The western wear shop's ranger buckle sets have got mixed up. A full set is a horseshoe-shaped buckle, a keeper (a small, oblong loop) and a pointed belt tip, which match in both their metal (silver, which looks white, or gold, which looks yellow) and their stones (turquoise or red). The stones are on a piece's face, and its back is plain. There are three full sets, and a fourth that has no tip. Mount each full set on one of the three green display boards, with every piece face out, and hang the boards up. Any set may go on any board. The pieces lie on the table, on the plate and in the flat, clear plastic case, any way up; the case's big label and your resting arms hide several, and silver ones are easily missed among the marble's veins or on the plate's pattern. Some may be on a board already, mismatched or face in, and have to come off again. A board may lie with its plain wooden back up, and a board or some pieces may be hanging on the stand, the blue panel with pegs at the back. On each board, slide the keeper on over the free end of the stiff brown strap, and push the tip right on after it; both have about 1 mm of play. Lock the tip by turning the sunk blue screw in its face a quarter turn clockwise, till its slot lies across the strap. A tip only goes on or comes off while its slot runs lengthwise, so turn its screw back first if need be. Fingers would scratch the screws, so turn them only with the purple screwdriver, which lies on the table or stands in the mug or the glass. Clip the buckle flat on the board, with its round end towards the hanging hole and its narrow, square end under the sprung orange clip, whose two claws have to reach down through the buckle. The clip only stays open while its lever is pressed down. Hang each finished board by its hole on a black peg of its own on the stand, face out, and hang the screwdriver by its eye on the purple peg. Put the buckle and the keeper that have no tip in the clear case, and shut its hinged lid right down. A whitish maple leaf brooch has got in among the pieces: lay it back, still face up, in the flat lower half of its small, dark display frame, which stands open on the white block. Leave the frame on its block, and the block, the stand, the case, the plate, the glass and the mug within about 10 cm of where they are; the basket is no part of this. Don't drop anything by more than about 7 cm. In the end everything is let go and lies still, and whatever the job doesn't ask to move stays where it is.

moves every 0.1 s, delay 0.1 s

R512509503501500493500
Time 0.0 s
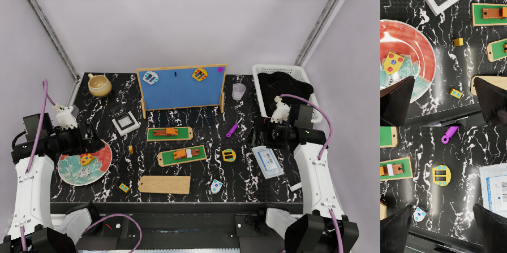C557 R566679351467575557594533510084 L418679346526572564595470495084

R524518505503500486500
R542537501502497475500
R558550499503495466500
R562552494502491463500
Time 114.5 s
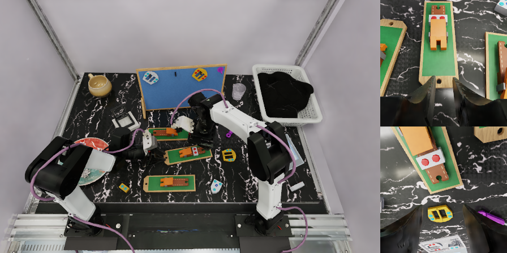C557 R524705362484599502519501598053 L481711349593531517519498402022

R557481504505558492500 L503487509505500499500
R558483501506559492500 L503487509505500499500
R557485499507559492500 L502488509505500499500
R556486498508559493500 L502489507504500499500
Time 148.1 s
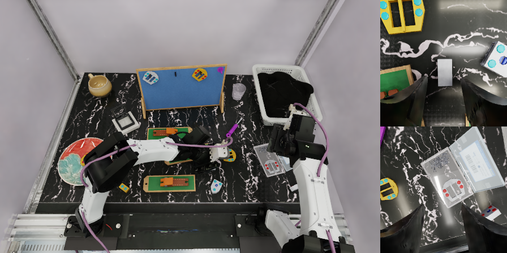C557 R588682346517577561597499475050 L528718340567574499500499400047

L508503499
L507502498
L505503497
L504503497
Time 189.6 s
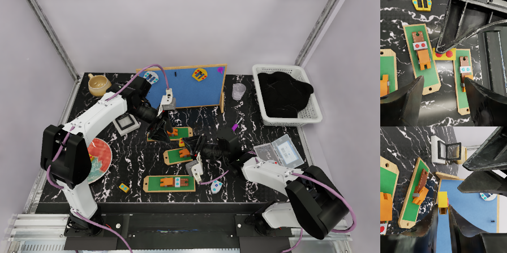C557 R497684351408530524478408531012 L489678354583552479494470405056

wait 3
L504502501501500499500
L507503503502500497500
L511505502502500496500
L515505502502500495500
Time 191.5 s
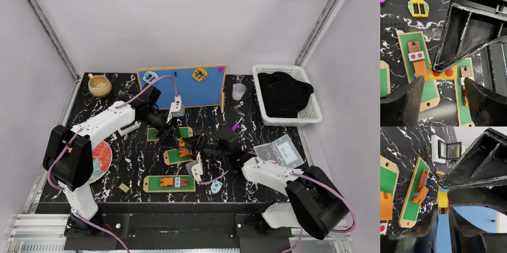C557 R497684351408531525478408531012 L497684351584550478493469405056

L504499502
L504499501
L504499501
L503500501
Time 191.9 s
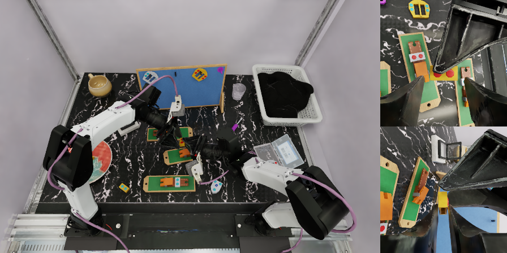C557 R497684351408531525478408531012 L498684352584549478493470405056

hold
hold
hold
hold
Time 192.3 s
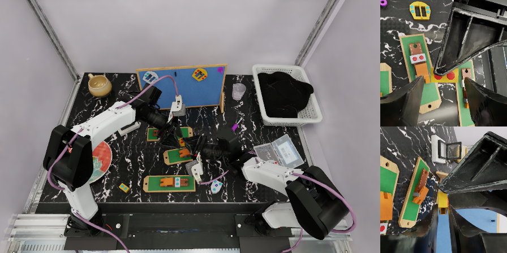C557 R497684351408531525478408531012 L498684352585549479493470405056

L500500499499500500470
L500500499499500500470
L500500499499500500478
L500500499499500500489
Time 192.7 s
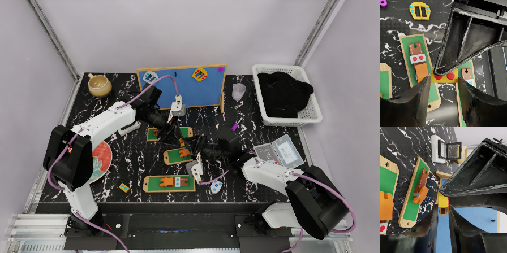C557 R497684351408531525478408531012 L498684352585549479493470405037

L500501500499500500489
L500501499499500500489
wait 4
R500500500500500500514
R500500500500500500514
R499500500500500500513
hold
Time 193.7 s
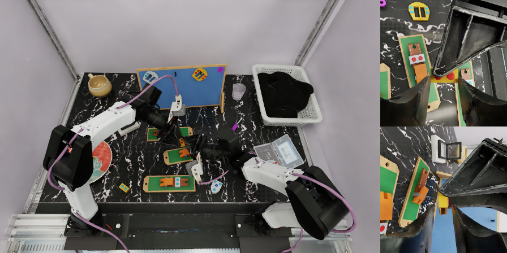C557 R497684351408531525478408531024 L498683352585548478493469405037

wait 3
R500502499499499499500
R500504497498499499500
R511503492497498499500
R522501486495497498500
R533493487498498499500
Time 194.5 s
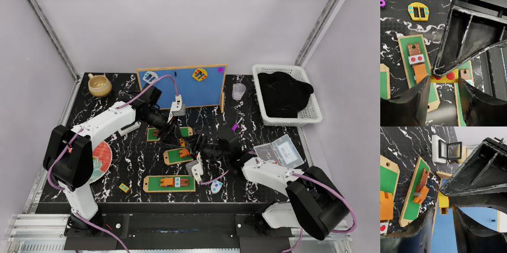C557 R498684351408531525477408532024 L498683352585548478493469405037

R537486490502499500500
R524493491
R511504490498496499500
R501512490496495498500
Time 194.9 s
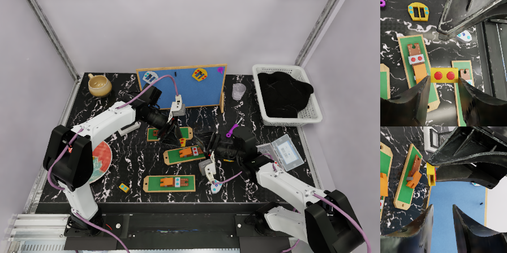C557 R508677351408528529480406528024 L498683352585548478493469405037

R499514491495496498500
R500512493496497498500
R500511494496497498500
R500509495497498499500
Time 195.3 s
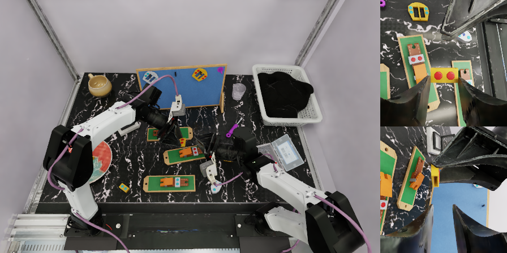C557 R508678349408529527479407529024 L498683352585548478493469405037

R500506497
R500504499
hold
hold
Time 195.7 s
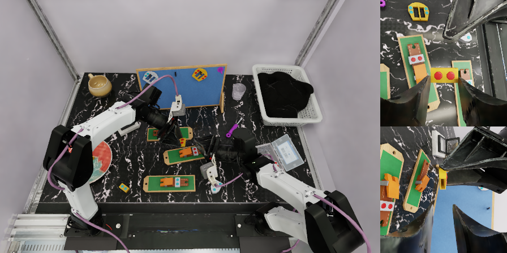C557 R508680348408530525478407531024 L498683352585548478493469405037

hold
hold
hold
hold
hold
R500498501
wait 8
R499503507493502500500 L493506508502499502490
R498507513486504500500 L486512515504497504490
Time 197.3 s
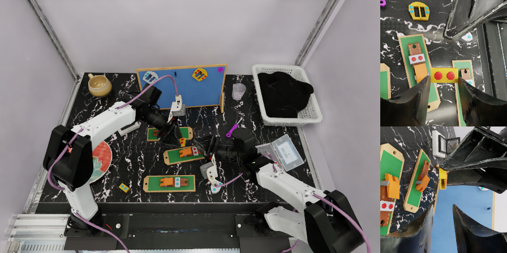C557 R508681348408531525478408531024 L498684352585549478493469405037

R495515528472509501500 L470522529508495507490
R493519540461513502500 L455530541511494509490
R492526546453516503500 L441536548513493511490
R493532546448519504500 L435539548514495512490
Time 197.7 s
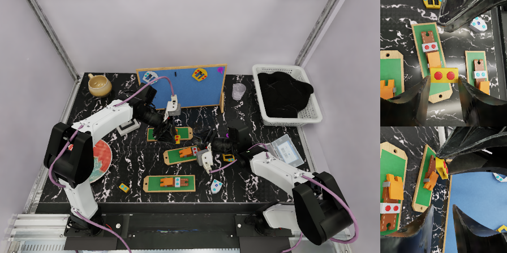C557 R507685357410536525482418554024 L491690359583554485499476403037

R495539541446520504500 L434537543514497512490
R495542538444521505500 L433534538514500512490
R497545535445522505500 L434531534514501511490
R497546532446523505500 L436527532514502510490
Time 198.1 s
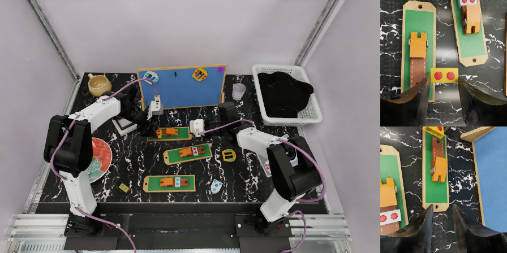C557 R505698374414545524499453588024 L470702372576564497507487401037

R497538523456519505500 L451522527513503508490
R497528515465515505500 L465520523512503506490
R498513505478509504500 L487517516509503504490
R497502500487504503500 L501516512507502502490
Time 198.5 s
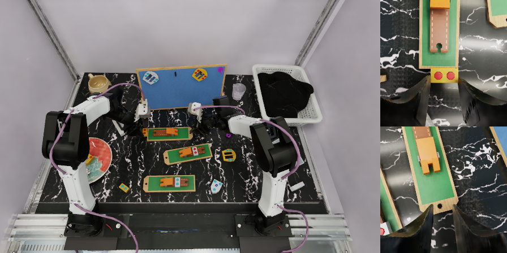C557 R505711384417551521519491598024 L456711379571570502506497400037

R497497498493501502500 L506513506503501501490
R496496498495499502500 L506511501
R497496498497499502500 L505506500
R497497498497498502500 L504502500
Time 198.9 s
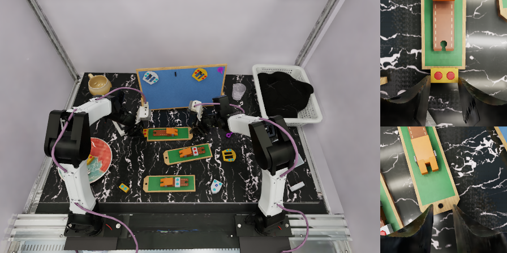C557 R505712384417552521523498597024 L456715380570571503505500400037

R497498498 L502500502
R498499499 L501499503
L501499502
L501499501
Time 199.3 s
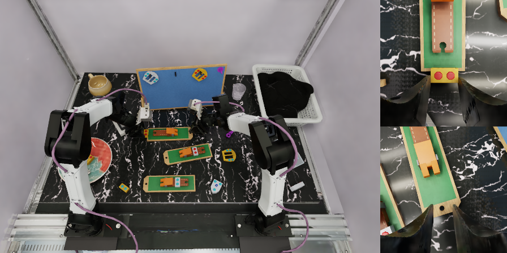C557 R504711384416551519522500598024 L456716380570571504504501400037

hold
hold
hold
hold
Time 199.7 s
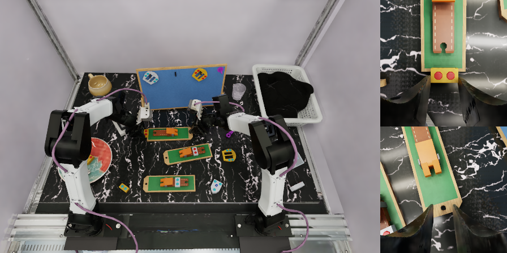C557 R505711383416551518521501598024 L457716380570571504505500400037

hold
R499502502502500500500 L501500502
R499505504504500501500 L502501503502500499490
R499512503504500501500 L505501503
R500518501504500502500 L507502503
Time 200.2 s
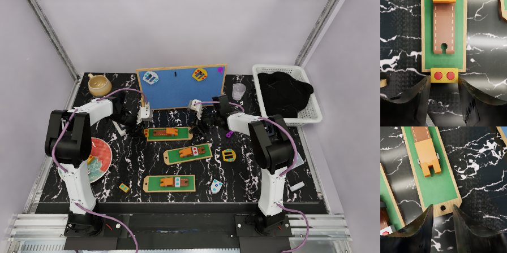C557 R504711384416550518521500598024 L457716381570571504505501400037

R502524496500501500500 L509502501
R505527492498501499500 L509501500
R504520493498501498500 L507501499
R504515494498501498500 L505501498499500499490
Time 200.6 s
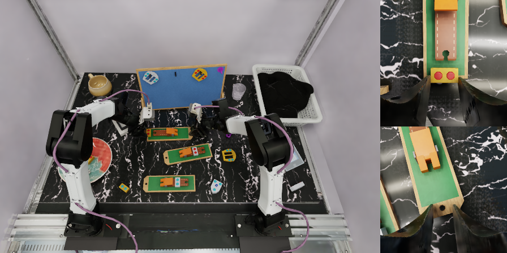C557 R505717384415550518521500598024 L459716381571571505505502400037

R504515493497501498500 L503501499
R504515493497501498500
R504515493497501498500
R504515493497501497500
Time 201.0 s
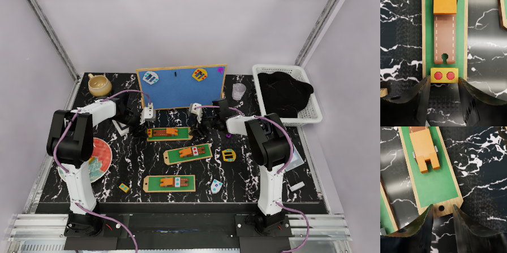C557 R504717384415549518521500598024 L460716381571570505505501400037

R504515493497502497500
R504515493497502497500
R504515493497502497500
R504514493496502497500
R504514493496502496500
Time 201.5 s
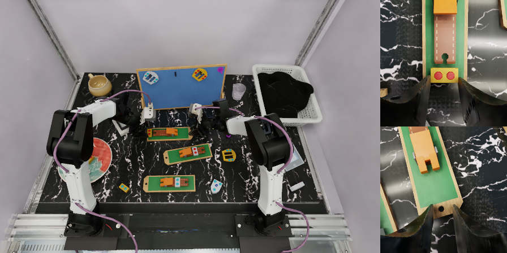C557 R504717384414548519521499598024 L460716381571570505505501400037

R505514493496502496500
R505514493496502496500
R505514493496502496500
R505514493496502496500
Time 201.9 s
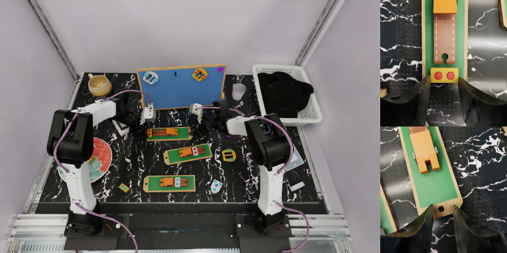C557 R504717384414548519521499598024 L460716381571570505505501400037

R505514493496502496500
R505514493495502495500 L501500500
R505514493495502495500 L503500500
R504514493495502495500 L504500500
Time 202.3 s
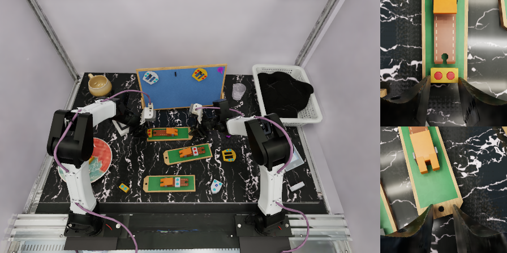C557 R504717384414547519521498598024 L460716381571570505505501400037

R504514493495502495500 L505500500
R505514493495502495500 L506500500
R505515493495502495500 L506500501
R505514493495502495500 L507499501
